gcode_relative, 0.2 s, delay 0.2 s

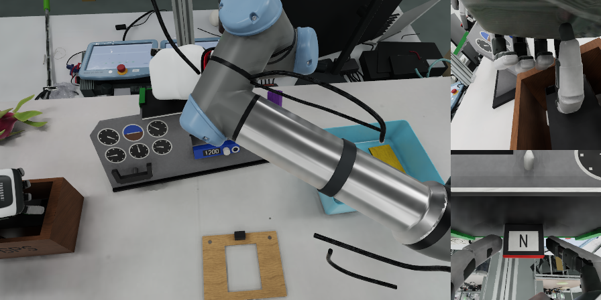R 760 42 233, 56 8 -82, -15 99 -1, 52, tips -5 68 239, -4 143 228, -24 81 150, -42 83 144, -64 89 139. L 498 410 119, 26 0 -97, 0 -100 0, 23, tips 6 94 229, 2 138 222, 19 91 151, 38 92 152, 53 88 141. Camera 216 -44 794, 53 -4 -85, -6 -100 1

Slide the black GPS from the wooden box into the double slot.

T1 G91 G1 X0.0 Y0.0 Z0.0 A0.0 B0.0 C0.0 S62.5
T2 G91 G1 X3.2 Y7.5 Z79.2 A-3.8 B1.5 C2.9 S0.0
